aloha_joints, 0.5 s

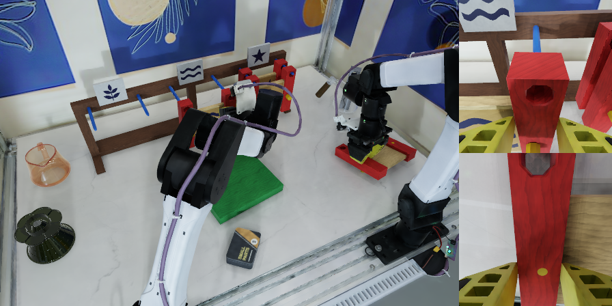R joints -8 92 58 -66 4 -16, 220 -349 50, -19 -3 -98, 16 -99 0, 33. L joints -50 124 84 18 -49 -15, 462 -48 144, 97 2 -25, 1 -100 -4, 33. Camera -200 257 693, 65 -29 -70, -41 -91 0
[-0.874, 2.167, 1.457, 0.318, -0.862, -0.261, 0.35, -0.140, 1.611, 1.011, -1.143, 0.065, -0.287, 0.35]

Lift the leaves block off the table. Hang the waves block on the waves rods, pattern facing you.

[-0.866, 2.183, 1.470, 0.336, -0.861, -0.251, 0.00, -0.140, 1.611, 1.011, -1.143, 0.065, -0.287, 0.00]
